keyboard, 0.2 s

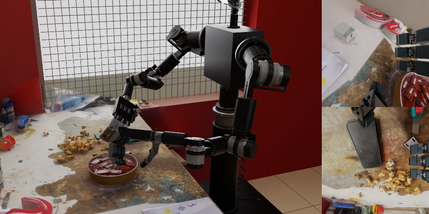R -240 834 1915, -53 75 41, 59 -2 80, 114, tips -112 -40 144, -160 -171 128, -136 -196 131, -109 -214 123. L -109 737 1347, -12 92 -38, -97 -19 -13, 58, tips -112 60 135, -120 128 137, -94 145 136, -70 163 128. Camera 887, 0 34 94, 100 0 0

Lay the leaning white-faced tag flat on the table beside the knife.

R> a3 w8 L> x1
